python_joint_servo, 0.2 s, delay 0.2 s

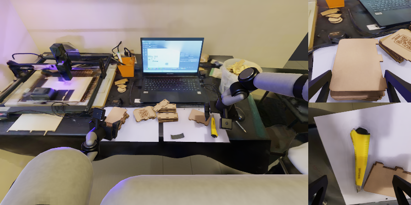R joints -54 37 -66 -64 -59 -51 -41, 496 -229 56, 0 0 -100, 17 98 0, 89. L joints 31 42 8 -120 26 8 -13, 494 258 59, 89 -29 -34, -31 -95 0, 71. Torso joints 680. Base. Camera 63 60 624, 70 0 -72, 0 -100 0
right.servo_j([-0.936, 0.652, -1.160, -1.125, -1.033, -0.882, -0.715])
right.gripper.move(0.089)
left.servo_j([0.538, 0.726, 0.139, -2.091, 0.455, 0.136, -0.230])
left.gripper.move(0.071)
torso.move(0.680)
base.move(0.000, 0.000, 0.000)

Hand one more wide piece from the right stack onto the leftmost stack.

right.servo_j([-0.912, 0.649, -1.160, -1.116, -1.064, -0.879, -0.692])
right.gripper.move(0.037)
left.servo_j([0.538, 0.722, 0.139, -2.064, 0.452, 0.116, -0.230])
left.gripper.move(0.065)
